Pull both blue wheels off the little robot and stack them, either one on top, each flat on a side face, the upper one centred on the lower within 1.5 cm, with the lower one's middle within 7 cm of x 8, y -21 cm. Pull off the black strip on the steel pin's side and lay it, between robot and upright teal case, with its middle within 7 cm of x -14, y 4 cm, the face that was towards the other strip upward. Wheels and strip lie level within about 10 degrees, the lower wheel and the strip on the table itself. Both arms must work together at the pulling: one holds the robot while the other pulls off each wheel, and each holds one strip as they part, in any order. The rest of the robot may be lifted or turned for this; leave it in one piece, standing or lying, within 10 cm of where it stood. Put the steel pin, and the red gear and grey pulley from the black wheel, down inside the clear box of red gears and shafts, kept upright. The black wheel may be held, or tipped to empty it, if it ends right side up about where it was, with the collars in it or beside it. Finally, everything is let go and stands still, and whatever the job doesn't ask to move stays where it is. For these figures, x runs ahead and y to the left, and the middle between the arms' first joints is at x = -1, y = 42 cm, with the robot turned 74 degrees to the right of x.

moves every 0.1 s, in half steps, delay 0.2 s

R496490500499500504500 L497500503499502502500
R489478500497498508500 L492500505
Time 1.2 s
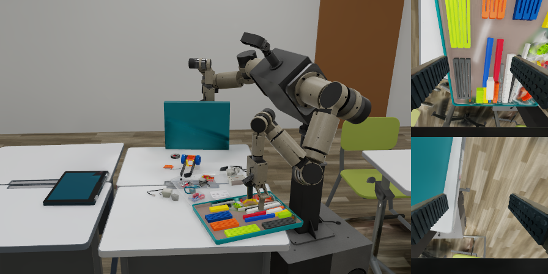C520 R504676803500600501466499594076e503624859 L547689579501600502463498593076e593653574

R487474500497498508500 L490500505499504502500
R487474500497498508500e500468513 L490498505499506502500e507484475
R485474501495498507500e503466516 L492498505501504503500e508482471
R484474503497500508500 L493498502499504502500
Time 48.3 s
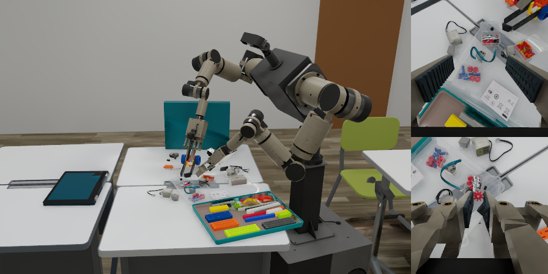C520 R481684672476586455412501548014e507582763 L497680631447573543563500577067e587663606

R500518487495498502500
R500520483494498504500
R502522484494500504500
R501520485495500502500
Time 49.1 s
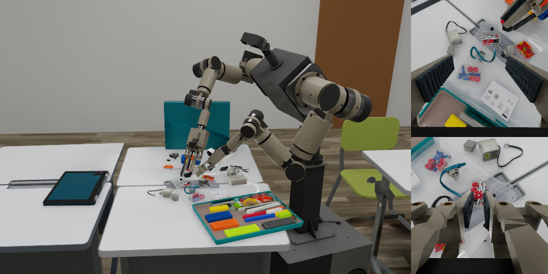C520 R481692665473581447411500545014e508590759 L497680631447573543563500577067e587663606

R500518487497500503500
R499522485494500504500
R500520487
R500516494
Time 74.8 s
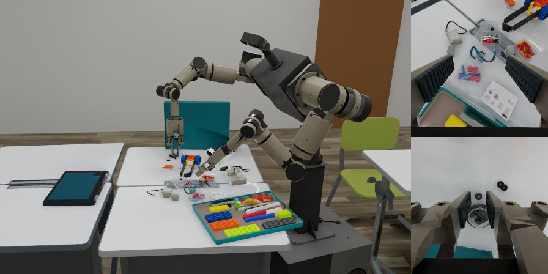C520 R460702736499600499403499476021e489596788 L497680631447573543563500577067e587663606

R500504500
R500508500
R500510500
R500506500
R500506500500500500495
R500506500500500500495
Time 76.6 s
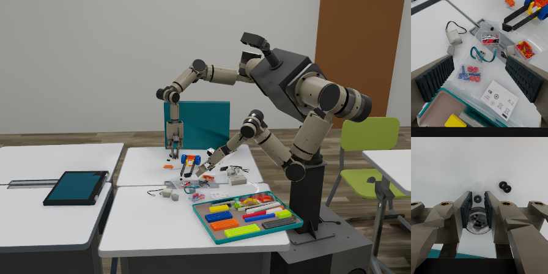C520 R460707736499600499403498476017e489599787 L497680631447573543563500577067e587663606

R500504500
hold
R500502500
R500502500500500500495
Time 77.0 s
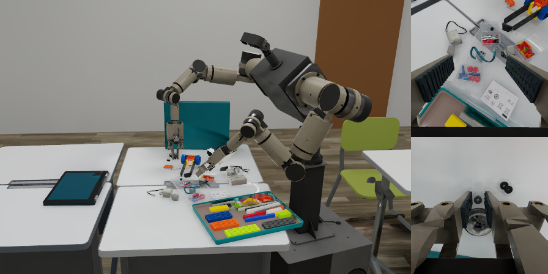C520 R460708736499600499403498476017e489599787 L497680631447573543563500577067e587663606

R500500500500500500495
R500500500500500500494
R500500500500500500495
R500500500500500500495
R500500500500500500495
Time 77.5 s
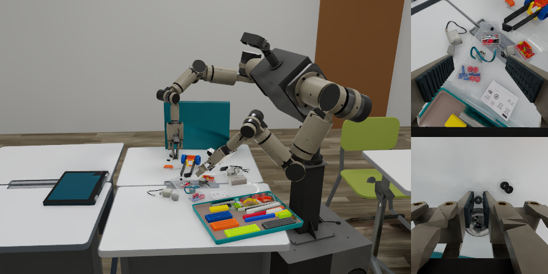C520 R460708736499600499403498476012e489599787 L497680631447573543563500577067e587663606

R500500500500500500495
hold
R500500500500500500507
hold
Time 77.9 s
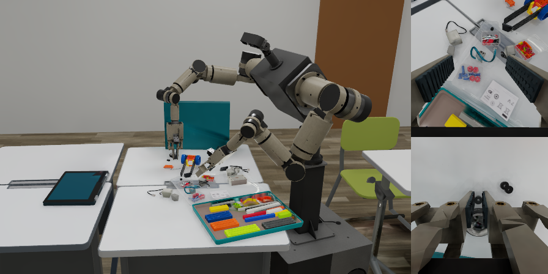C520 R460708736499600499403498476010e489599787 L497680631447573543563500577067e587663606

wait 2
R500498500
R500494500
R501486498
R501482498
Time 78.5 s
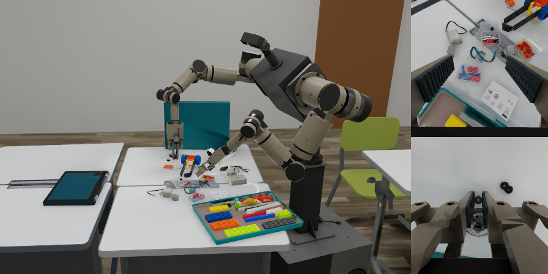C520 R460707736499600499403498476010e489599787 L497680631447573543563500577067e587663606

R500476500
R500468500
R498480499
R498496499
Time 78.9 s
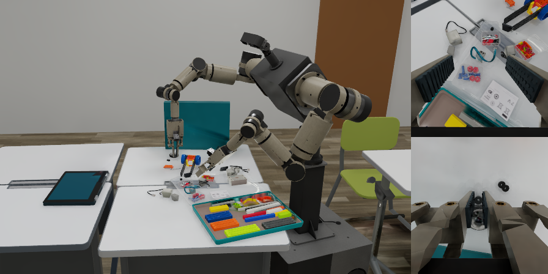C520 R460703736499600499403499476010e489596788 L497680631447573543563500577067e587663606

hold
hold
R509472482496502500500
R519446466494504500500
R524444451491508501500
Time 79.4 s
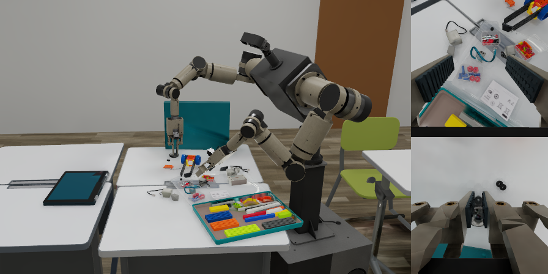C520 R461700735499600498403498476010e489594788 L497680631447573543563500577067e587663606

R529452438489510502500
R532456437489510500500
R532456437489510500500
R532456437489510500500
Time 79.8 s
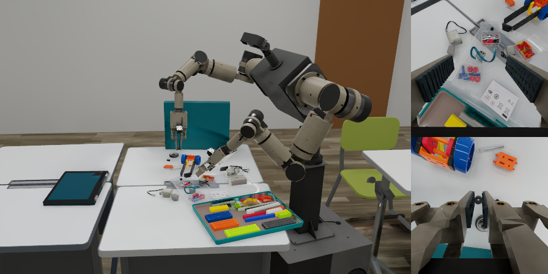C520 R466689724498600491402496483010e491587786 L497680631447573543563500577067e587663606

R532456437489510500500
R531456439490510503500
R531456439490508503500
R532454437489508500500
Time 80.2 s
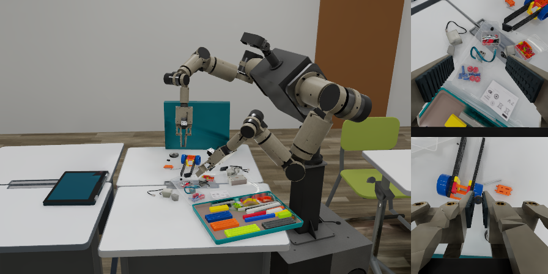C520 R473680710496599483400495492011e494582782 L497680631447573543563500577067e587663606

R532456437489510500500
R532456437489510502500
R532456437489510502500
R517476466494506500500
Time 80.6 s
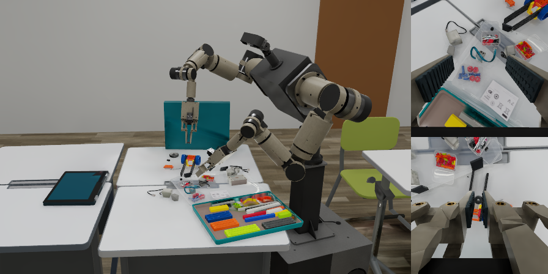C520 R480670696494597476400494499011e499577777 L497680631447573543563500577067e587663606

R505494493
hold
hold
R498510493497502501500
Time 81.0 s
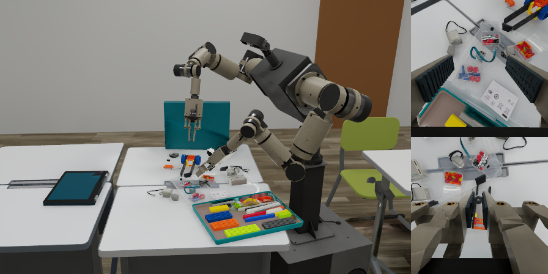C520 R483665690493596472400493503011e501575774 L497680631447573543563500577067e587663606

R499518485493506502500
R502522484494508500500
R501520485494506500500
R501520485493506502500
R501520485494508500500
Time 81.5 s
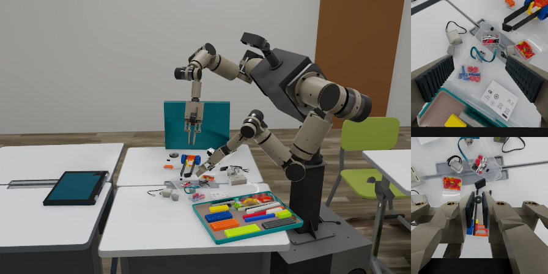C520 R483669687491594468401493508011e501576773 L497680631447573543563500577067e587663606

R502522484494506500500
R501520485494506500500
R500518487494506500500
R499520485493506502500
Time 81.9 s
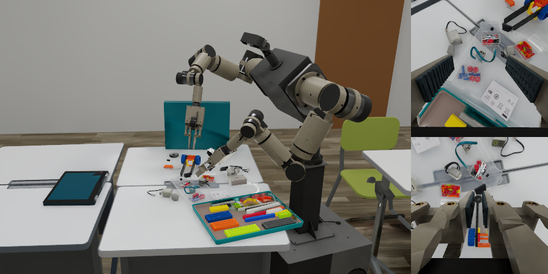C520 R483673683489592463401493513011e501578773 L497680631447573543563500577067e587663606

R500522483493508502500
R501520485494506500500
R502520488494506500500
R501522485494508500500
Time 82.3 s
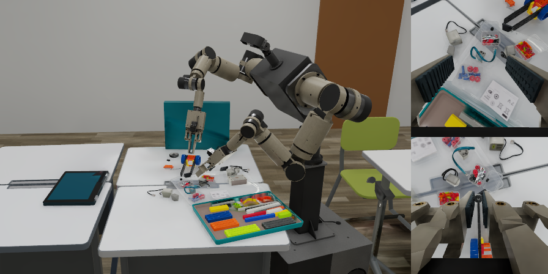C520 R483677680486590459402493519011e501580771 L497680631447573543563500577067e587663606

R502522484494506500500
R501518485493506502500
R501518485493506502500
R500520483494506500500
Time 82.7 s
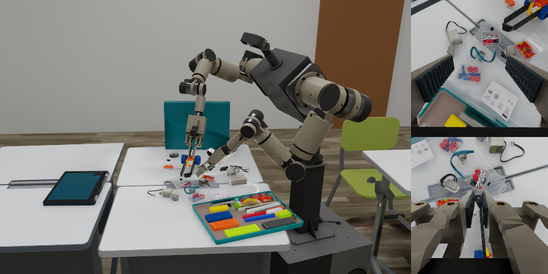C520 R483682676484588455403494524011e501583769 L497680631447573543563500577067e587663606

R501522485494508500500
R501520485494506500500
R501520485494506500500
R499522485493508502500
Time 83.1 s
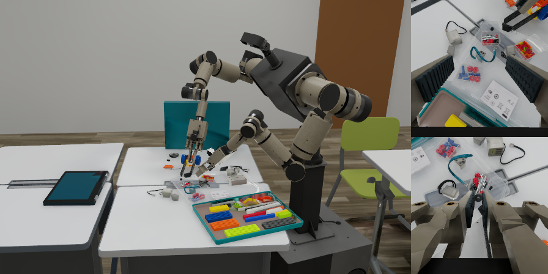C520 R483686673481585451405495529011e503585767 L497680631447573543563500577067e587663606

R501522485493506502500
R501518485494504500500
R501520485494506500500
R502522484494508500500
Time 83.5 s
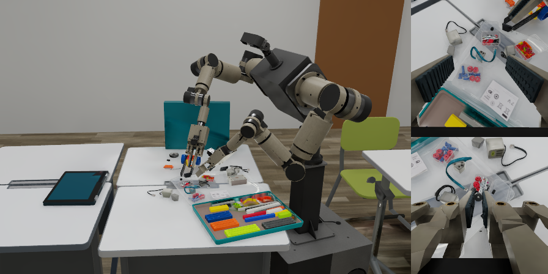C520 R483690669478582447406496534011e505588764 L497680631447573543563500577067e587663606

R501522485494508500500
R501518485493506502500
R500520487495504502500
R499522485496506500500
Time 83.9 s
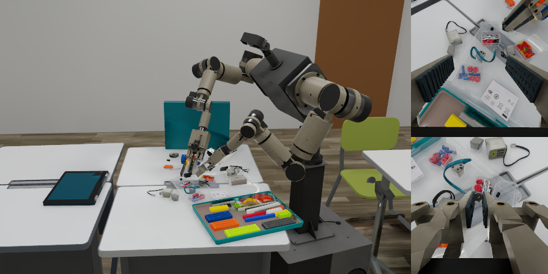C520 R483694666475579444408498539011e507591760 L497680631447573543563500577067e587663606

R499520487494506500500
R499516491
R500516494
R498514493
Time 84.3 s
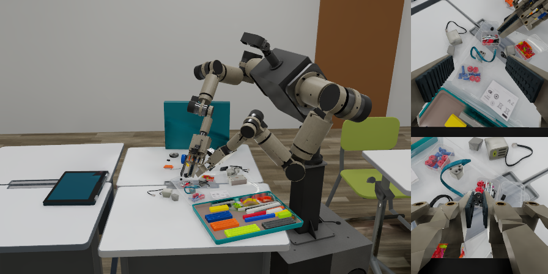C520 R483698663472576442410499543011e510594757 L497680631447573543563500577067e587663606

R498514495
R499508497500500500514
R500502500500500500510
R500500500500500500507
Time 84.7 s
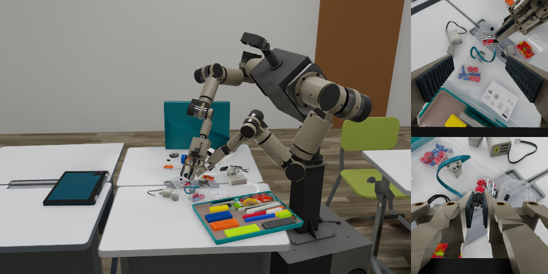C520 R483701661472576442410499543012e510598756 L497680631447573543563500577067e587663606

hold
hold
hold
R508484514
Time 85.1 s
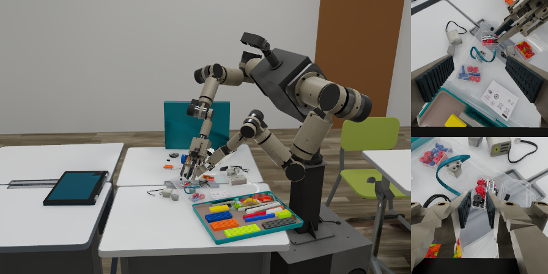C520 R483701661472576442410499543021e510597756 L497680631447573543563500577067e587663606

R514466526
R512458530
R512460530
R506478517
R499494504
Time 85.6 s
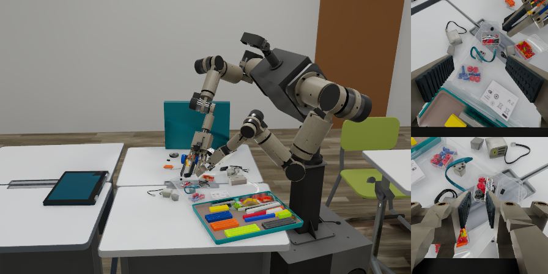C520 R486695667472576442410500543021e511587757 L497680631447573543563500577067e587663606

hold
hold
R509480533514506492508
R518460566527510484508
R518450568527510484514
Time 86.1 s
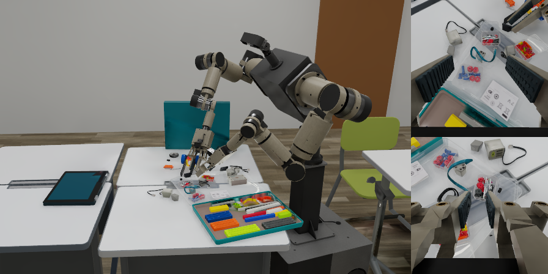C520 R487692670472578444410500544022e512582758 L497680631447573543563500577067e587663606

R518452566527510484510
R512468547519512490512
R506484524508514496508
R506490524506516496505
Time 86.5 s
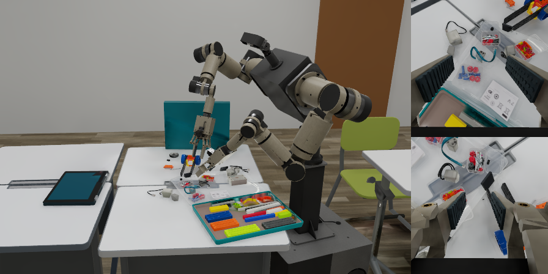C520 R491684685478591464414500551036e511572764 L497680631447573543563500577067e587663606

R503494520505512498500
R503500520504520500505
R506502525503530499505e524488487
R504502518503520499500e510494495
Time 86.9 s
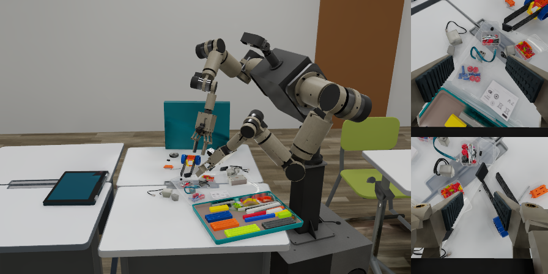C520 R492682689477593471421500561042e514568764 L497680631447573543563500577067e587663606

R505506515500520500500
R504508518500532500500
R503510520501536503507
R504512518499536504507
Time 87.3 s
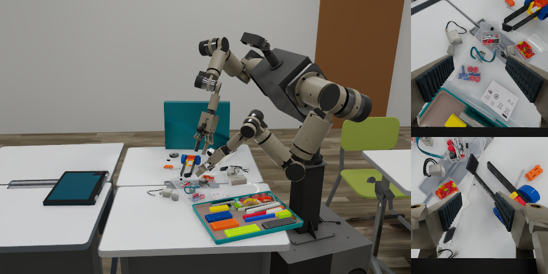C520 R493683694472593477435500576046e519566760 L497680631447573543563500577067e587663606

R503514520499534502507e529506479
R502512518501532503500e519510483
R503508510499520502500
R504506508499518502500
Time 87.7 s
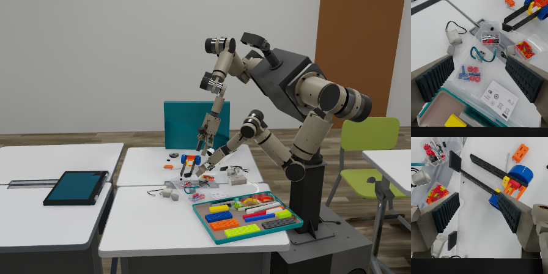C520 R493685698465593485458499591053e527566755 L497680631447573543563500577067e587663606

R503508514499524502500
R502508511499520502500e498512495
R503508510500520500507
R504508508498520499507
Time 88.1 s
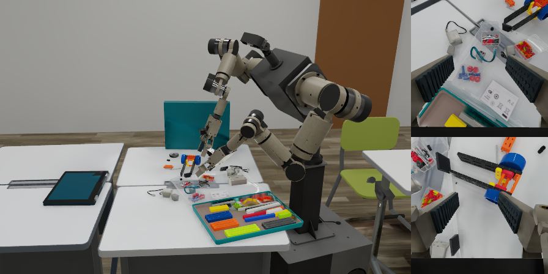C520 R494687701462592491474499596053e530567753 L497680631447573543563500577067e587663606

R503506510499518502505
R504506508500516500500
R504506506500514500500
R502506507499514502500
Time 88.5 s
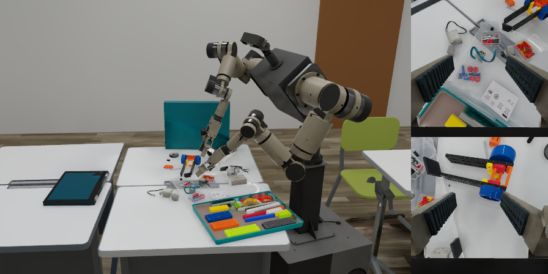C520 R495689703461592496488499599059e528570752 L497680631447573543563500577067e587663606

R502506505498512499500
R502504505500510500500
R502504505500510500500
R503504503500510500500
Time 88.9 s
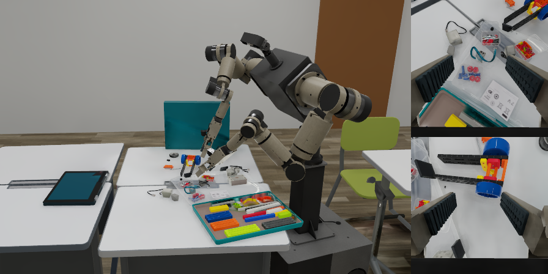C520 R495690704460592500498499600059e527573752 L497680631447573543563500577067e587663606

R500502504500506500500
R501502503500506500506
R500502504499508502506e483514505
R503504503500506500505e481516506
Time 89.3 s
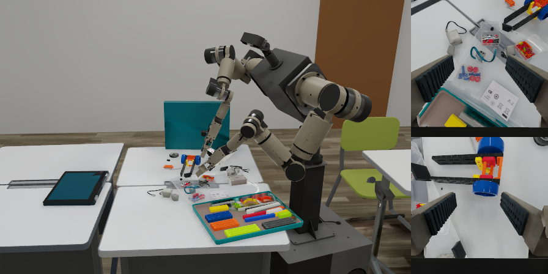C520 R495690705460592503504499600060e526575752 L497680631447573543563500577067e587663606

R504504501499506497500
R501502503498508499500
R500502504499508502500
R500504504499506502500e486518503
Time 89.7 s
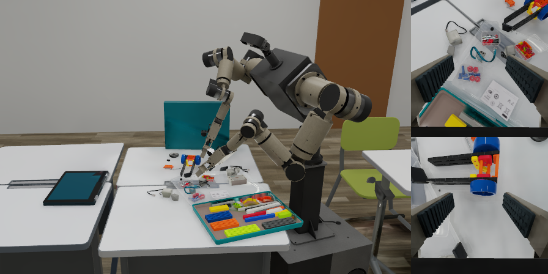C520 R496691706460592504509499600064e523577752 L497680631447573543563500577067e587663606

R500504504500506500500e479520505
R506504502501508498500
R501502503500508500500
hold
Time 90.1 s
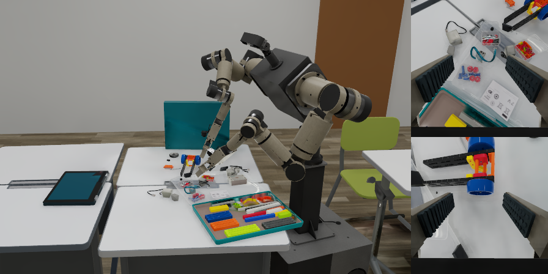C520 R496692707460591506515500599064e521579752 L497680631447573543563500577067e587663606

Re488510504
Re488510504
hold
hold
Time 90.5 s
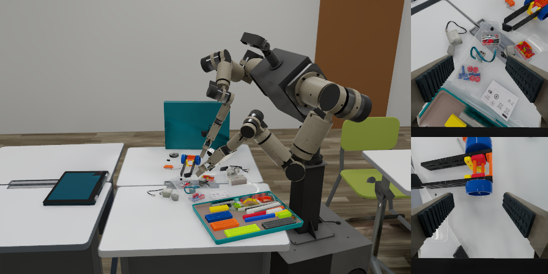C520 R496692707460591507517500598064e521581752 L497680631447573543563500577067e587663606

hold
hold
hold
hold
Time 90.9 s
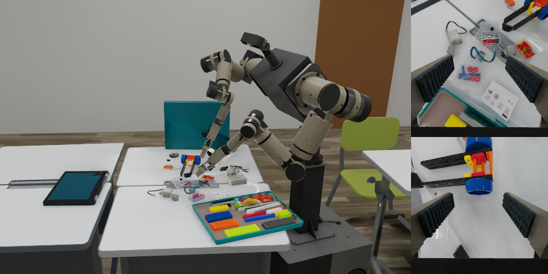C520 R496692707460591507517500599064e520581753 L497680631447573543563500577067e587663606

hold
R496510500
R490522503
R490526505
